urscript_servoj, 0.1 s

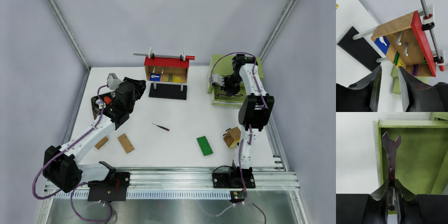R joints -4 127 121 -82 -14 -89, 439 -323 122, 7 23 -97, 100 -8 5, 11. L joints -31 72 56 -2 -28 -68, 384 142 282, 97 -3 -25, 20 -51 84, 29. Camera -174 2 951, 51 1 -86, 1 -100 -1
servoj([-0.0624, 2.2088, 2.1068, -1.4244, -0.2435, -1.5468]) # right
rq_move(225) # right
servoj([-0.5381, 1.2586, 0.9813, -0.0291, -0.4828, -1.1881]) # left
rq_move(174) # left

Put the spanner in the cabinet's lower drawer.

servoj([-0.0970, 2.2891, 2.2221, -1.5033, -0.2694, -1.6008]) # right
rq_move(255) # right
rq_move(175) # left
